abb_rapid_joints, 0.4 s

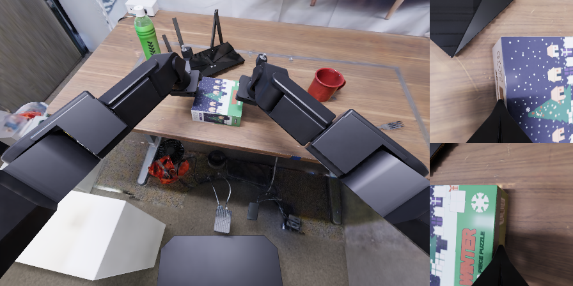R joints -39 13 48 -77 -51 -48 62, 655 -78 45, 41 20 -89, -10 -96 -26, 0. L joints 45 -17 -49 67 57 18 -64, 681 87 46, 31 -33 -89, -26 -93 25, 0. Torso joints 16. Base. Camera 219 24 516, 50 0 -87, -1 -100 0
T_ROB_R: MoveAbsJ [-39.4,12.7,48.0,-77.4,-50.5,-47.8,61.6], vmax, fine, tool0;
T_ROB_R: g_MoveTo 0.0;
T_ROB_L: MoveAbsJ [45.0,-16.8,-49.4,67.1,57.1,18.0,-63.6], vmax, fine, tool0;
T_ROB_L: g_MoveTo 0.0;
Set_torso [16.3];
Set_base [0.0,0.0,0.0];

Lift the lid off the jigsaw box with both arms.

T_ROB_R: MoveAbsJ [-42.2,13.2,48.9,-79.5,-49.5,-52.1,67.8], vmax, fine, tool0;
T_ROB_L: MoveAbsJ [46.6,-16.8,-49.4,69.9,57.0,22.0,-68.8], vmax, fine, tool0;
Set_base [-0.1,0.0,0.0];
